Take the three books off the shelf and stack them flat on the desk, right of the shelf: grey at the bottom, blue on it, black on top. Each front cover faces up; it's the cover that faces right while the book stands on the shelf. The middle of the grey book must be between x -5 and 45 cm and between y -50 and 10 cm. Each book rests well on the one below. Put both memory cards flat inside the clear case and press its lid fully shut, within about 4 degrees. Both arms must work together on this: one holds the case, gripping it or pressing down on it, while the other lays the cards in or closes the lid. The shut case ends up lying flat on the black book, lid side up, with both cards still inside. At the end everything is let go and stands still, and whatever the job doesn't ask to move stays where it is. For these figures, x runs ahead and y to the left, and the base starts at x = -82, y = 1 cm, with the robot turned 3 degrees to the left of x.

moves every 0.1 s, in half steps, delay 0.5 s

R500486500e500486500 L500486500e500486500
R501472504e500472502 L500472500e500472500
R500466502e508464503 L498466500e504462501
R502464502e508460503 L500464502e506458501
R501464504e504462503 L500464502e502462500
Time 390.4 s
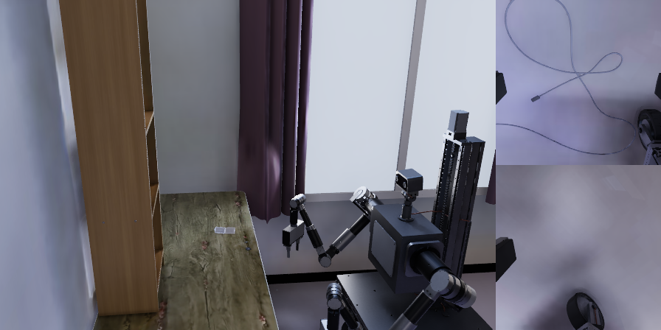C520 R564828798502600501560498580082e605827781 L579824585501600501485499599082e626821590 E500506

R499466504e510462504 L500468500e508462503
R501464504e510460504 L500464500e508458503
R501464504e505462505 L500464500e504460501
R500464502e509462505 L500468500e508462501
R502464502e512458504 L500464502e508458503
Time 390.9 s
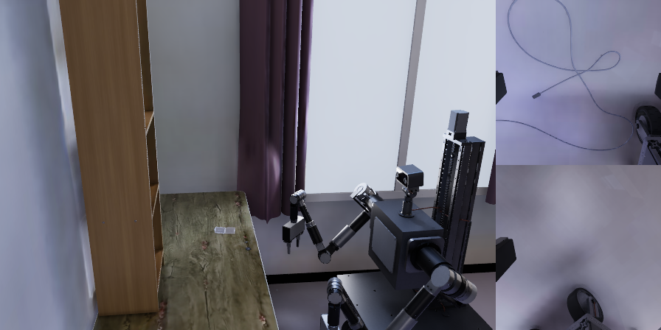C520 R564820798502600501560498580082e604821781 L579816585501600501485499599082e626815590 E500506

R501464504e508462503 L500464502e506460503
R501464504e502464502 L502464500e502462500
R500466502e508462503 L500466500e506462501
R502464502e510460504 L500464502e506458501
R503464505e504462503 L500466502e502462500
